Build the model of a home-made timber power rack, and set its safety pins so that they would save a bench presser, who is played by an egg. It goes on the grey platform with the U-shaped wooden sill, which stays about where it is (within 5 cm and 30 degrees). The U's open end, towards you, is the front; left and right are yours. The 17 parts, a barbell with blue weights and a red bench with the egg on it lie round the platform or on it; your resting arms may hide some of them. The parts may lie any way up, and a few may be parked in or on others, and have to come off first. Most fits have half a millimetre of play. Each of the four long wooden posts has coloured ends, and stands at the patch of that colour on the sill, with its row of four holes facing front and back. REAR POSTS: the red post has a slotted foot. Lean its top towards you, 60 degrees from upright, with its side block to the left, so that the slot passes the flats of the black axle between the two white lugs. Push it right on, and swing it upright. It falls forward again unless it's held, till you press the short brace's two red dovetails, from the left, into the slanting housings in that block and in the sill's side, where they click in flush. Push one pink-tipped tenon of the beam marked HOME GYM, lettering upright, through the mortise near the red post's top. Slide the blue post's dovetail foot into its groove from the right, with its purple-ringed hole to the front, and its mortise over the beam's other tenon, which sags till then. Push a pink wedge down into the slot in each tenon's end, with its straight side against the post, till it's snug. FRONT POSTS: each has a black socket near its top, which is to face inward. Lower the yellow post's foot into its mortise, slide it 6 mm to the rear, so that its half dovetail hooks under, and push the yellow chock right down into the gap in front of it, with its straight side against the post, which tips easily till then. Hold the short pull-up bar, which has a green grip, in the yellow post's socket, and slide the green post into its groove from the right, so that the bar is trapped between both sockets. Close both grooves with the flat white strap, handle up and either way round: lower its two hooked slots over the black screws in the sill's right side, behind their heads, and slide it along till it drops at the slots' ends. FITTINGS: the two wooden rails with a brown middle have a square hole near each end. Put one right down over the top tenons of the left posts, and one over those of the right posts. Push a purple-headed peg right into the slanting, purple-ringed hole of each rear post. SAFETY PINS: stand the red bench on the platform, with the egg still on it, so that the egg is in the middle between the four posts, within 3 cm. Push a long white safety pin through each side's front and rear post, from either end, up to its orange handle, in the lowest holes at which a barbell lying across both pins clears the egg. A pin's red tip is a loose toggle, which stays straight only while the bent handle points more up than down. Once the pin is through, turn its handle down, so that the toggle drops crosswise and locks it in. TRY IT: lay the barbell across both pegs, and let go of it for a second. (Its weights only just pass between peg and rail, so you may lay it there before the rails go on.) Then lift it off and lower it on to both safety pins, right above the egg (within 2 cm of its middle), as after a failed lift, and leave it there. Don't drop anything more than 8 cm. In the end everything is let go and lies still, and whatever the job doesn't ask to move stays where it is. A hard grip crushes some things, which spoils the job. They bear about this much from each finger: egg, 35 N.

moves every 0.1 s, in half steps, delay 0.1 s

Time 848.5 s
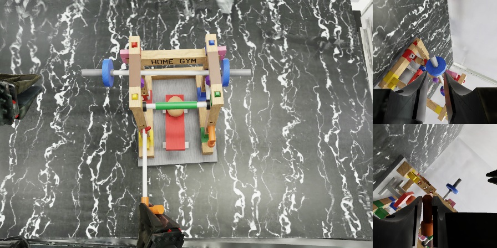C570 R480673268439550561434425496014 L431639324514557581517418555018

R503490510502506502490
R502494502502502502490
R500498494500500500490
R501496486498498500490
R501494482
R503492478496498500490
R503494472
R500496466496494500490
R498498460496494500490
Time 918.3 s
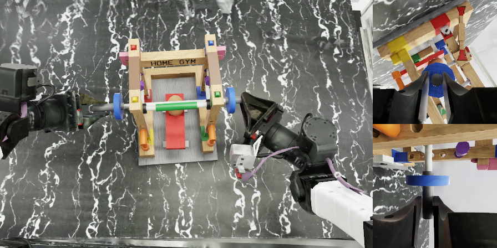C570 R532667327425521562499405531016 L457669323547577544496453588016

R502490508508502500490 L501490512508500500490
R502490508506502500490 L501490510508500500490
R502490508506502500490 L501490510506500500490
R502492508506502500490 L501490510506500500490
R502492508 L501492510
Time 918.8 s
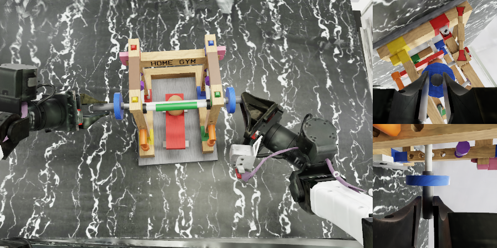C570 R533667327425520563500405530016 L457669323547576545496451587016

R502494506 L500492508
R502494506 L500494504
R500496504 L500496504
R500498504
hold
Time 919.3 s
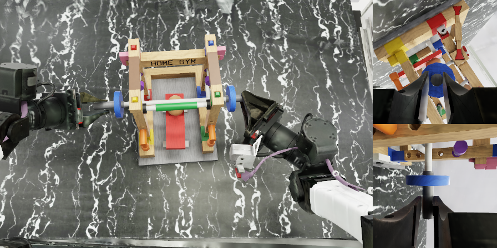C570 R533666328425519563500404528016 L457668324547575546496450586016

hold
hold
R500502502 L500500500
R500504502 L498504502
R502506502 L498506502
R502508504 L498510502
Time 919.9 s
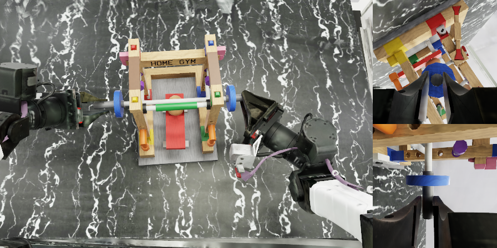C570 R533667328425519563500404528016 L457669324547575546496450586016

R504510506 L500512502
R502510506 L498514502500500498490
R502510506500498498490 L498514502
R502510506 L498516502
R502506504 L498512500
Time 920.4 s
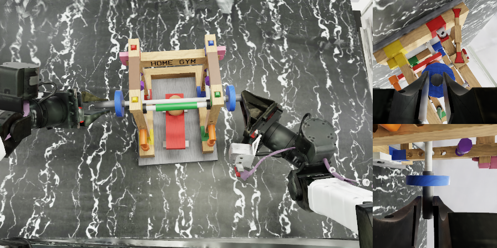C570 R533668329425519564500404528016 L458670325547575546497450586016

R502504504 L498510498
R500504500 L498510496
R500504500 L498510496
R500504500 L498508496
R500506500 L498508496
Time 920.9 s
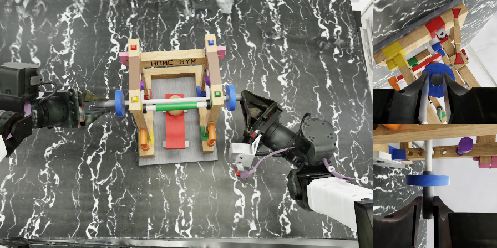C570 R533668329425518564499404527016 L458670325547575546497449586016

R500506500 L498508496
R500506500 L498508494
R500506500 L498506494
R500506500 L498506494
R500506500 L498504494
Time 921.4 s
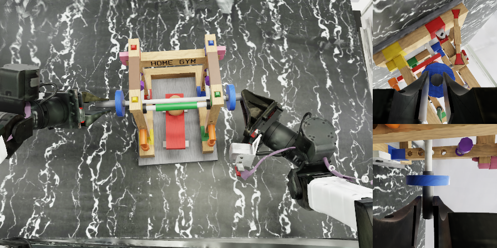C570 R533668329425518563499404526016 L458671325548574547496449586016

R500506498 L498504494
R502506498 L498504494
R502506498 L498504496
R502506498 L498504496
R502506498 L498504496
R500506498 L498504496
R502506498 L500504496
R502506498 L498504496
R502506498 L500504496
R500502498498500500517 L500502498500500500516
R500502498500500500517 L500500498500500500516
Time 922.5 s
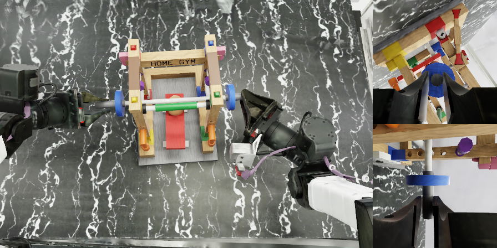C570 R533668329424518563499404527016 L457671325548574547496449586016

R500500498500500500515 L500500498500500500515
R498490500 L506496500
R496486500508498502500 L508494502
R496486500508498502500 L508492504
R506484492506498502500 L502484496
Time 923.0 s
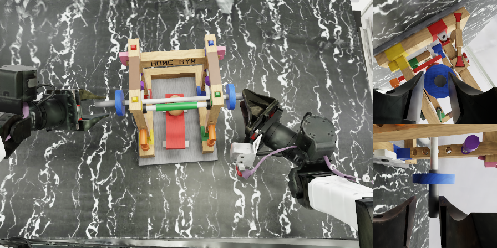C570 R533670329425521563499405530031 L456672325547575546495450587031

R515482481506498502500 L494474490
R525482473506498502500 L487466485
R526480465506496500500 L483456479
R524476461506494500500 L485452477506504500500
R522472459506494500500 L489452473504506500500
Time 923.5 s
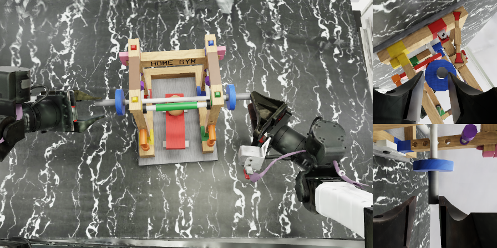C570 R539668326426520564500404530031 L453669323546575547494450586031

R522466455504494500500 L498448466504506498500
R524464453502494500500 L502444462504506498500
R524466469488500507500 L493430472514506503500
R525474483473506513500 L479422483523504511500
R520486499459512520500 L464422506533502520500
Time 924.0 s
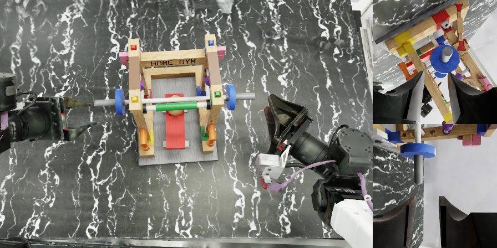C570 R546661321427519566502404529031 L451661316546575548495448585031

R519480515455516524500 L451426525539498528500
R519474519455522526500 L444432535544496534500
R523474519453526528500 L438434539544494538500
R527472515453530528500 L434426539546494540500
R529468513455532528500 L432416540550494542500
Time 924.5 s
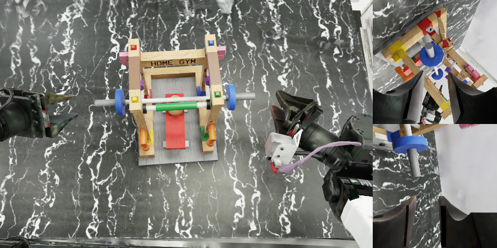C570 R549658324430526567518417552031 L442653319533571563502433574031

R528466507455534528500 L430406536550492544500
R528464501455534528500 L430402532550490546500
R528460495457536528500 L449416527542494534500
R528458491457536526500 L467434524531496524500
R525456483459536526500 L483454521523498515500
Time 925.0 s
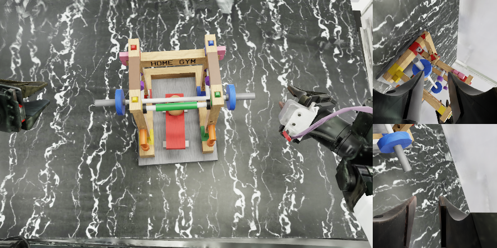C570 R554652324439535571542439567031 L432644321516563576514422561031

R525456477459538528500 L491460520518500509500
R523456471461538526500 L493460520516500507500
R520460467465536524500 L495460518516500507500
R517462471471530519500 L495462518516500505500
R515468473477526517500 L497472514512500503500
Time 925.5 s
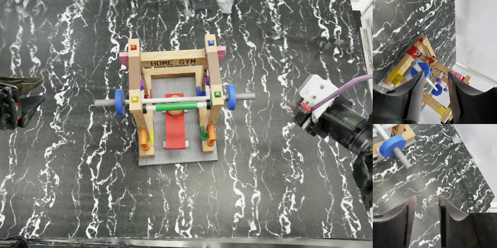C570 R557646320446543573560459569031 L431641323515559579516419557031

R513472479483522513500 L498486506506500502500
R511472481489518511500 L500494502
R509466486492516508500
R509462488494516508500
R509460490496516506500
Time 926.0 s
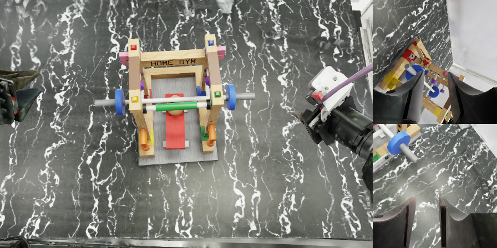C570 R558646315449548571569473567031 L431639324514557581517418554031

R508462492498514506500 L500504498
R508468496502510504500 L500504498
R506470500506508502500 L500504498
R506470504508506500500 L500504498
R504470506508504500500 L500504498
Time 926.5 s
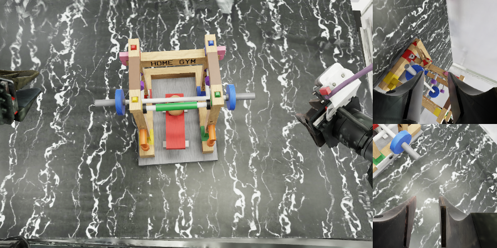C570 R559645314451550572573478565031 L431639324514557581517418554031

R504470506508504498500
R504470506510504497500 L500504498
R502472506510504497500 L500504498
R500480504508502500500
R500486506 L500504498
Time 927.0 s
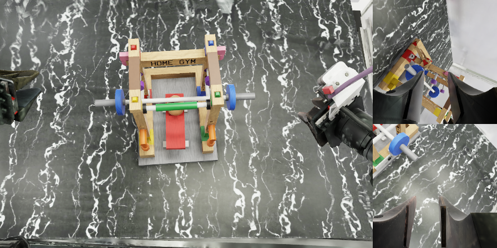C570 R559642314453548574574476563031 L431639324514557581517418554031

R500492508
R498496508
R498498506
R500500504
hold
